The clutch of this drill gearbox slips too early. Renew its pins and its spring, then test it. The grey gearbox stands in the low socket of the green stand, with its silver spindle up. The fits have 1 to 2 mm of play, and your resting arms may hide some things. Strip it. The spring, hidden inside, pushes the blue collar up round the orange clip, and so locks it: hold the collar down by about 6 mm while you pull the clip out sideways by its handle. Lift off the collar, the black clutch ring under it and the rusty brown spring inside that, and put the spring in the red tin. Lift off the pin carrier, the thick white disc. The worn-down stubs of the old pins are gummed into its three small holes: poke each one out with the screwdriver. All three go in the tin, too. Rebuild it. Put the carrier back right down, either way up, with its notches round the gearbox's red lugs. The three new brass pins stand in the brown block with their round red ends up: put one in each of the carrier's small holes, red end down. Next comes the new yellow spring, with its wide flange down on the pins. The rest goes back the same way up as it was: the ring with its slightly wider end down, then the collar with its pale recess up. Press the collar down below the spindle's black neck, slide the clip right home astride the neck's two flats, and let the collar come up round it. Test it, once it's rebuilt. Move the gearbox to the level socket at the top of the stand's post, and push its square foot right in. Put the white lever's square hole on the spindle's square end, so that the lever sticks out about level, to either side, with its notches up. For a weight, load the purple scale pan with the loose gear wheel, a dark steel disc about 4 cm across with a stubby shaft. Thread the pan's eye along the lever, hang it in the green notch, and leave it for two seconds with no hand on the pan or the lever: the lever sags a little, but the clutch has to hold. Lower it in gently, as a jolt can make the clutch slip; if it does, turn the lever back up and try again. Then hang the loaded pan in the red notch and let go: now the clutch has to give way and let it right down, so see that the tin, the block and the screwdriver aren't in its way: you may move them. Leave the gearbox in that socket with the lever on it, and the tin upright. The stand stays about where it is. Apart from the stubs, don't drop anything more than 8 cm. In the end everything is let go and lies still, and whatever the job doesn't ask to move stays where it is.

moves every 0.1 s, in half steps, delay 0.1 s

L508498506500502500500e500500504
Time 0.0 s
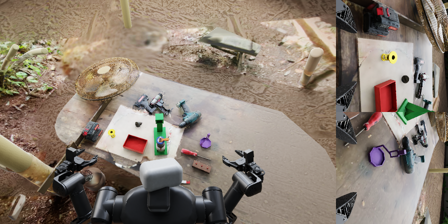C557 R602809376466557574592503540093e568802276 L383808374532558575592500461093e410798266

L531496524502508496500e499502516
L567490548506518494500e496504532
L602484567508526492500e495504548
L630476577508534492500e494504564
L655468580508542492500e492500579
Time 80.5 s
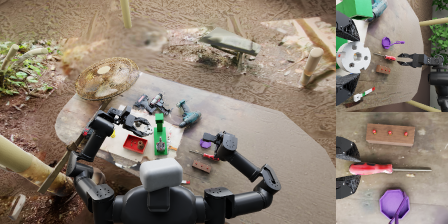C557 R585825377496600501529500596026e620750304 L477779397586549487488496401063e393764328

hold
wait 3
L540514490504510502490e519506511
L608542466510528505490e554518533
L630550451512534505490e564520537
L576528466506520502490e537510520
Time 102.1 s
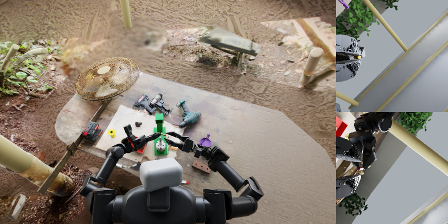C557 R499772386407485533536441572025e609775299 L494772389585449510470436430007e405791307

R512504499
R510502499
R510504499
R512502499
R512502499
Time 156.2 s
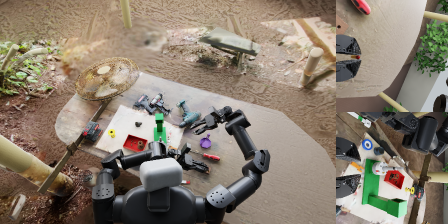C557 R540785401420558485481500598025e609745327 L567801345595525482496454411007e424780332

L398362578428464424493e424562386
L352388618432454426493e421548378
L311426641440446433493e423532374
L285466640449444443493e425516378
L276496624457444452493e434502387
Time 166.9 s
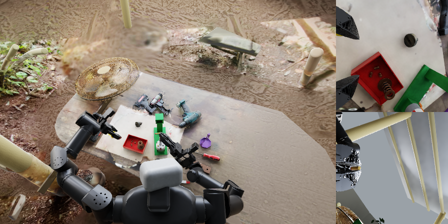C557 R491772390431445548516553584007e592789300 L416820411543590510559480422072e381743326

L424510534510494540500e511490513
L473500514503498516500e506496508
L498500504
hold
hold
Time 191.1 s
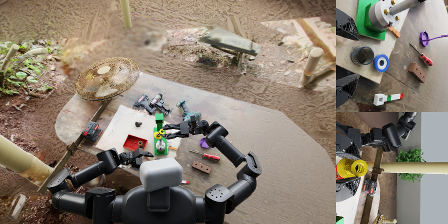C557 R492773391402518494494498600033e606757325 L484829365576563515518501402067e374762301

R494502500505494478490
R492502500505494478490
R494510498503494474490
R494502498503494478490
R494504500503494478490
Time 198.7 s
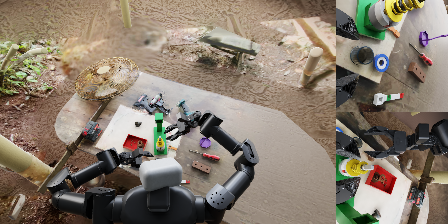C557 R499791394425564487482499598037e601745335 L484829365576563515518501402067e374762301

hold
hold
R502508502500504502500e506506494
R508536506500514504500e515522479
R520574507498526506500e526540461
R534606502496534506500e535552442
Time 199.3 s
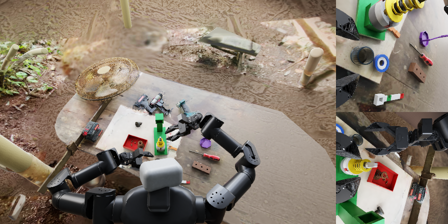C557 R500796395423563493489498599037e603748332 L484829365576563515518501402067e374762301

R550624493496542504500e540554426
R561630485496544502500e542548418
R569626472496542498500e538536418
R568610468496538494500e532524426
R556584467496528494500e525514441
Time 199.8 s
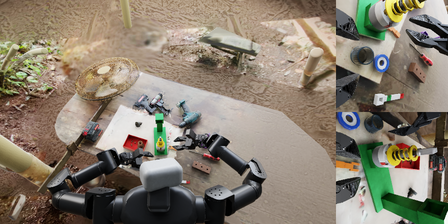C557 R515826395425562522527499596037e612759315 L484829365576563515518501402067e374762301

R535550476498518498500e516506463
R513518487500508500500e507502484
R502502496
hold
hold
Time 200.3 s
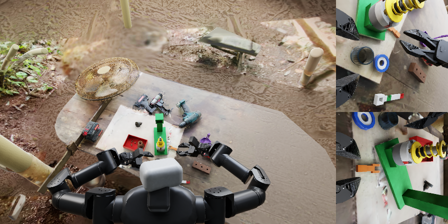C557 R521834391428564529537499593037e615760307 L484829365576563515518501402067e374762301

hold
L504506502
L508510504
L512512503
L512510503
L510508503
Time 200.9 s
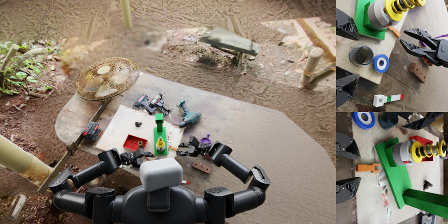C557 R521834391429564529537499593037e615760307 L485831365576563514518501402067e375764302

L508508506
L506508506
L506508504
L508506504
L508506504
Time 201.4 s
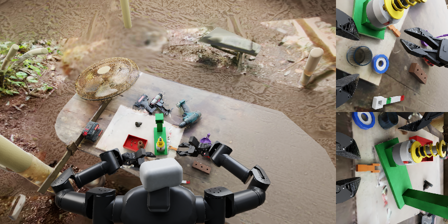C557 R521834391429564529537499593037e615760307 L487833366576563514518501402067e376766303

L508506506
L506508506
L506506504
L506506504
L508506506
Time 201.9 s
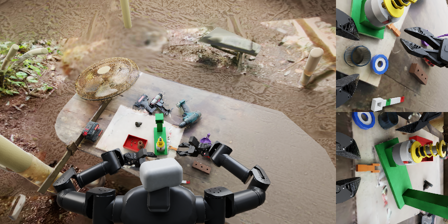C557 R521834391429564529537499593037e615760307 L489834366576563514518501402067e378767303

L508508506
L504504504500500500460
L500502502498500500460
L500500502500500500460
L500500502500500500460
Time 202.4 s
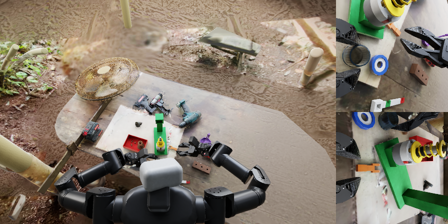C557 R521834391429564529537499593037e615760307 L490835367576563514518501402046e379769304

L500500502500500500460
L502500502500500500460
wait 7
L500484500
L500470500
L500458502
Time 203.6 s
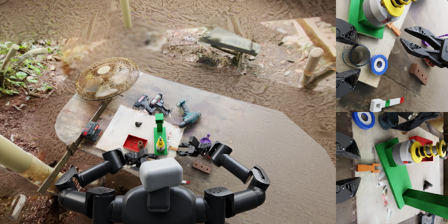C557 R521834391429564529537499593037e615760307 L490834366576563514518500402046e379768305

L498458504
L498446502502502500490
L498434502502504500490
L500406504502508500490
L500390504502510500490
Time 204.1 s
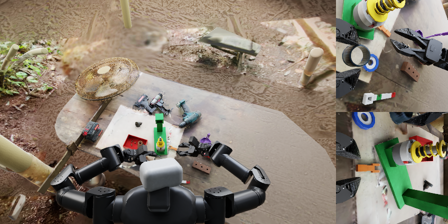C557 R521834391429564529537499593037e615760307 L490821366576564512516499401046e377763306

L500378508504510500490
L498380506504510500490
L500378508504512500490
L500378508504510500490
L502378508504510500490
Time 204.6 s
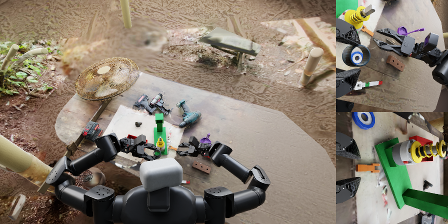C557 R521834391429564529537499593037e615760307 L490794366577564504506498400046e376755313

L502378504504510500490
L502424508504506500490
L502470508
hold
hold
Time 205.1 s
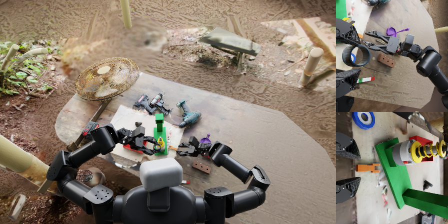C557 R521834391429564529537499593037e615760307 L490775367577564501501500400046e378749321

hold
L503500516500500498490e506504506
L511504559500498494490e523514525
L520514601e544524544
L522532615e559526555
L521544599498502502490e559522551
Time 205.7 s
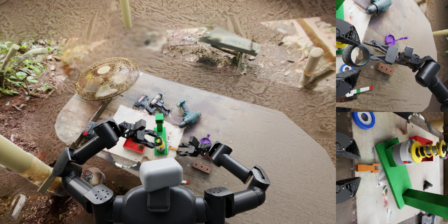C557 R521834391429564529537499593037e615760307 L492777381578563502502501400046e383752325

L513538563e542514536
L507518524e519506515
L502504506
hold
hold
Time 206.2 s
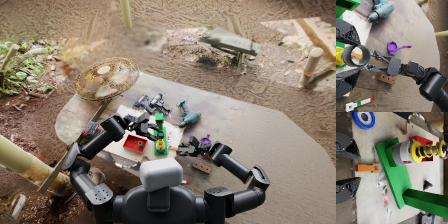C557 R521834391429564529537499593037e615760307 L494783392577564501501500400046e390755331

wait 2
L496504498500500502490
L494510496
L494520496
L496528498
L498532498
L498532500
L498532500
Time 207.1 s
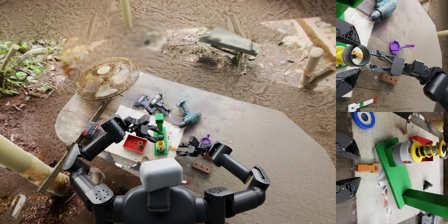C557 R521834391429564529537499593037e615760307 L494788391577564500500500400046e390757330

L496534500
L496534500
L496534500
L498532498
L498530500
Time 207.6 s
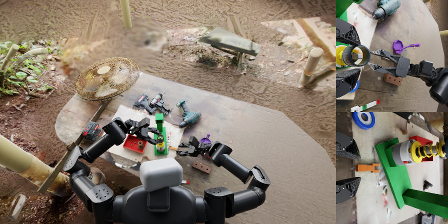C557 R521834391429564529537499593037e615760307 L494796391577564500500500400046e390759329

L496520500
L496520500
L498520500
L498522500
L498520500
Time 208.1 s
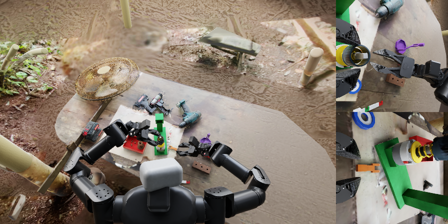C557 R521834391429564529537499593037e615760307 L494801391577564500500500400046e390761327

L498520500
L498518500
L498516500
L500514500
L500514500
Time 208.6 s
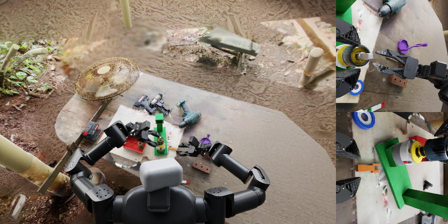C557 R521834391429564529537499593037e615760307 L493804391577564501501500400046e390762327

L500512500
L500512500
L500512500
L500510498
L500510500
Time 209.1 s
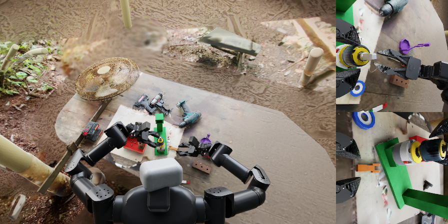C557 R521834391429564529537499593037e615760307 L493807391577564501501500400046e390763326

L500512500
L500512500
L500512498
L500512500
L500512500
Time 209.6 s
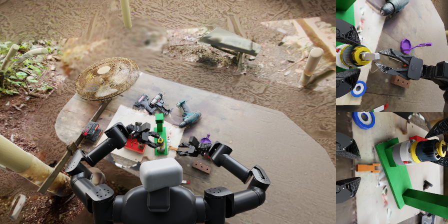C557 R521834391429564529537499593037e615760307 L493809391577564501501500400046e390764326

L500508500
L500504500
hold
hold
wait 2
L500500500500500500519
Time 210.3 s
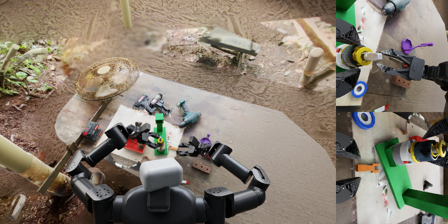C557 R521834391429564529537499593037e615760307 L493810391577564501501500400046e390764326

L500500500500500500519
L500500500500500500516
L500500500500500500507
hold
hold
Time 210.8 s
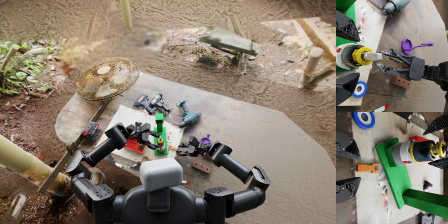C557 R521834391429564529537499593037e615760307 L493810391577564501501500400063e390764325

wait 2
L486478499500500500506
L470454500500500500506
L458438504502500500510
L458436504502500500508
L474462503500500502505
L490482505
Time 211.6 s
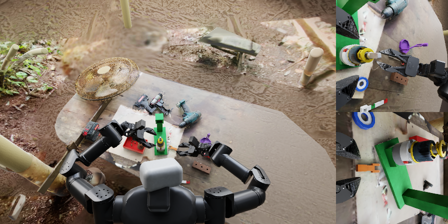C557 R521834391429564529537499593037e615760307 L486800391577564500500500400073e386760324

L500496500
hold
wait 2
L498504492500498498500e493504490
L495520476502494498500e482510471
L489538455502490498500e469516448
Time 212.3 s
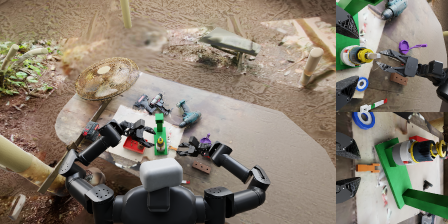C557 R521834391429564529537499593037e615760307 L486800391577564502502500400074e384759322

L488550433500488498500e462518430
L485552417498486498500e458512420
L487548407498486498500e455500416
L489540408500488500500e462492424
L492528420500492502500e471488442
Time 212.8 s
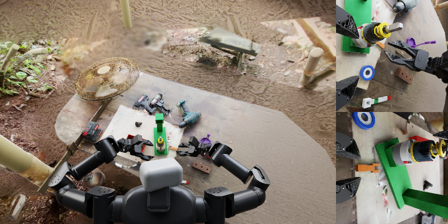C557 R521834391429564529537499593037e615760307 L483811374577563512514501401074e376762307

L495516446e482488465
L497506478e493494486
L498500496
hold
hold
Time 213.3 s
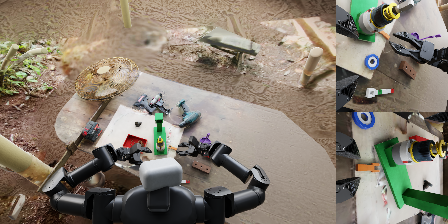C557 R521834391429564529537499593037e615760307 L482814365576563513517501401074e373761300

hold
L510512501e508512506
L536546504498498500500e529544514
L572582502e555580523
L600596491498498498500e573594524
L605588478e575584518
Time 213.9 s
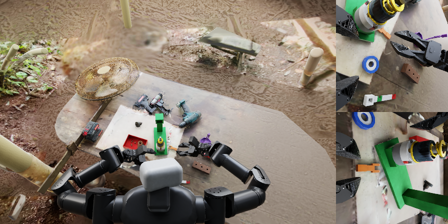C557 R521834391429564529537499593037e615760307 L491825367576564515518502402074e379769302

L577562476e555556511
L535526486e526524505
L508508498
hold
hold
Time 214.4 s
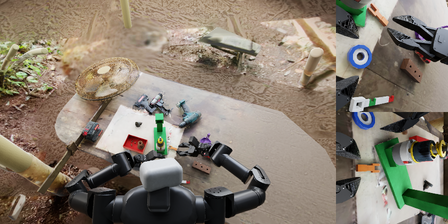C557 R521834391429564529537499593037e615760307 L504835363576563514518501402074e388780304

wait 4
L502504500
L506506500
L508506500
L508506500
L508506502
L508506502
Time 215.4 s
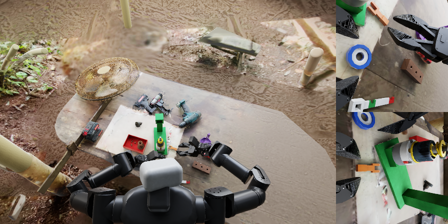C557 R521834391429564529537499593037e615760307 L505836364576563515518501402074e390781305

L508504504500500502500
L508504504
L510502503
L508506502
L508506502
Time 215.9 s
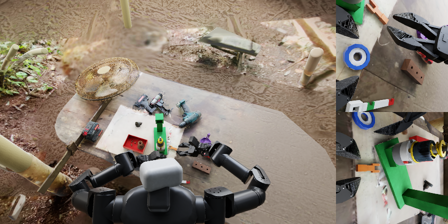C557 R521834391429564529537499593037e615760307 L507838364575564515518501402074e391782306

L508504502
L506500502
L502498502500502500460
L500498502500500500460
L500498502500500500460
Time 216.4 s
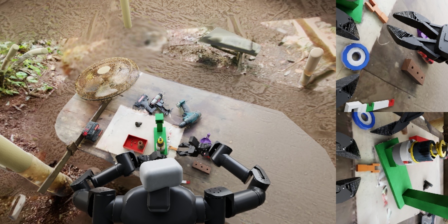C557 R521834391429564529537499593037e615760307 L508839364575564514518500402061e393783306

L502498500500500500460
L502498500500500500460
L500498500500500500460
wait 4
L500484500
L500468500
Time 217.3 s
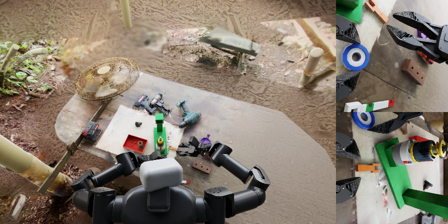C557 R521834391429564529537499593037e615760307 L508838364575564514518500402054e393783307

L502458504
L500458506
L500428504
L500398504
L503424510
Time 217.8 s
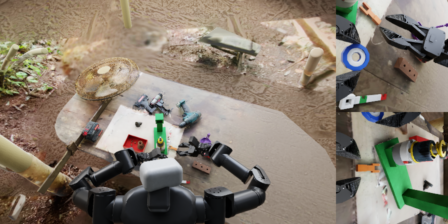C557 R521834391429564529537499593037e615760307 L508827363575565513518499402054e392781309

L505468510
hold
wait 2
L495480510500502500490e496492508
L474432531500506500490e490470529
L451372553502510500490e481444547
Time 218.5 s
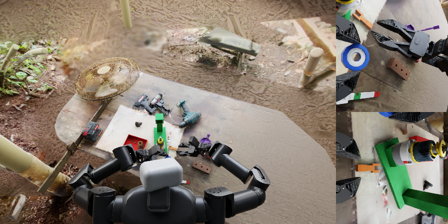C557 R521834391429564529537499593037e615760307 L507817365575565512516499401054e392778313

L435334556504510500490e477428553
L440334539506510500490e478430545
L459380522506506500490e486450529
L483444511e493476512
L496486502
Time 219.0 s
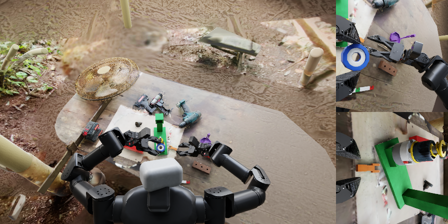C557 R521834391429564529537499593037e615760307 L495786372576564506508500400054e388765323

hold
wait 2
L501500514e500498502
L502498544500500498490e509494514
L502500576e517490525
L499508592e522486533
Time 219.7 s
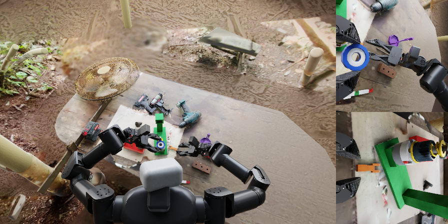C557 R521834391429564529537499593037e615760307 L495784378577564506508500400054e389764325

L495514584e522486531
L495514556500502502490e515490521
L497508524e509496512
L500502504
hold
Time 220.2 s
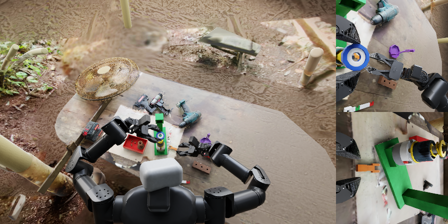C557 R521834391429564529537499593037e615760307 L494786392576564506507501400054e392761330

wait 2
L500506500
L500510500
L498514500
L496514500
L496522502
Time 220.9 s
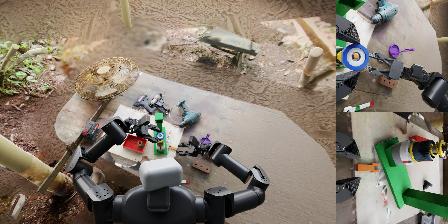C557 R521834391429564529537499593037e615760307 L495787392577564506507501400054e392762329

L498530502
L498536500
L496534500
L496522500
L498522500
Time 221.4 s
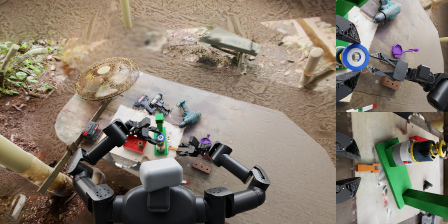C557 R521834391429564529537499593037e615760307 L494793392577564506507501400054e392764328

L498522502
L496524500
L496522500
L498522500
L498522500
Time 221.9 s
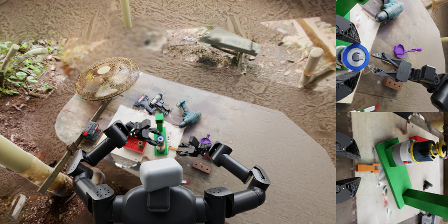C557 R521834391429564529537499593037e615760307 L494798392577564506507501400054e392766326

L498518500
L498516502
L498516502
L498514500
L498516500
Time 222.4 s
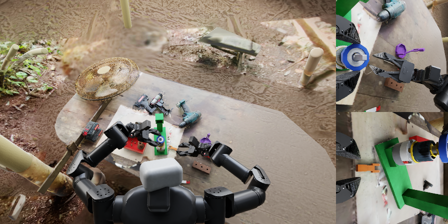C557 R521834391429564529537499593037e615760307 L494800392577564506507501400054e392767326

L496518500
L496518500
L496518500
L496522498
L496524498
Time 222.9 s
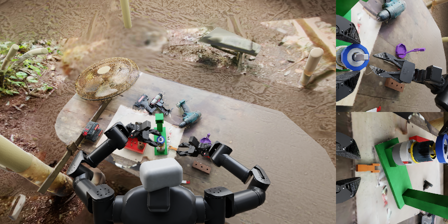C557 R521834391429564529537499593037e615760307 L495802392577564506506501400054e392767325

L496522500
L496522500
L496522500
L496520498
L496518498
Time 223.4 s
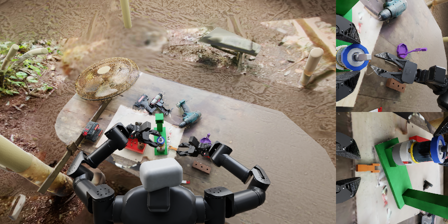C557 R521834391429564529537499593037e615760307 L495804392577563506506502400054e392768325

L496514498
L496514500
L496514500
L496514500
L496514500
L496514500
L496514498
R496504500 L496514498
R494506502 L496514500
R494508502 L496514498
R496508502 L496514498
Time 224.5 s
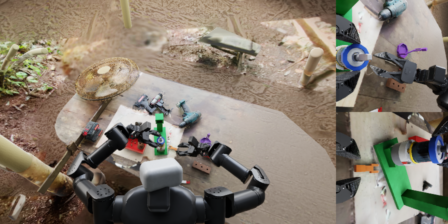C557 R520835391428563529537499593037e614761308 L495804392577563506506502400054e392768325

R494508502 L496514498
R494508504 L496514498
R496508504 L496514498
R496508504 L496514498
R496508504 L496514498
